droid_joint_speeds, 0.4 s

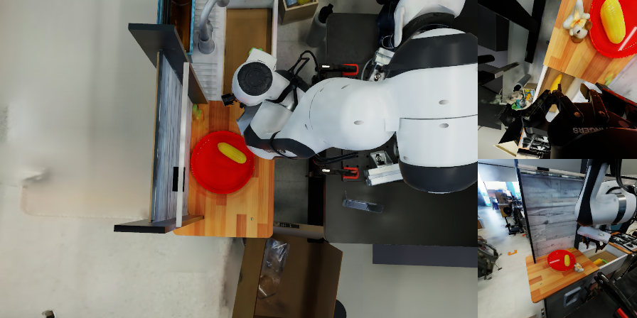R joints 24 52 -22 -119 38 167 38, 544 -60 83, 4 -14 -99, 90 43 -2, 50. Camera 547 225 1275, 1 -9 -100, -100 -7 0

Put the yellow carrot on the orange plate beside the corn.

[-0.12, 0.08, -0.11, 0.09, 0.08, -0.13, 0.25, 0.43]
